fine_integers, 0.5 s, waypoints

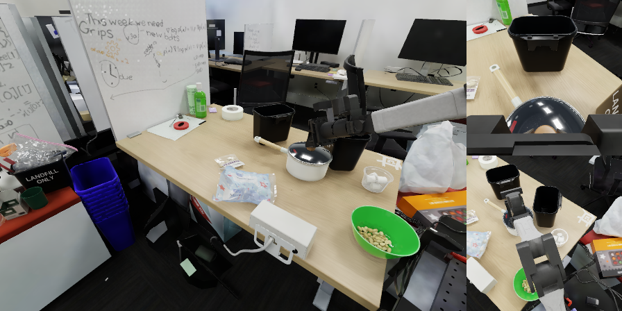R 609 -171 123, 81 -23 -54, -28 -96 0, 33. Camera 259 507 532, 64 -53 -55, -63 -78 1
60886,-17073,12286,26130,-3632,14358,3285

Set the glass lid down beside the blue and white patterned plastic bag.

60737,-16672,17999,26444,-3635,13923,0
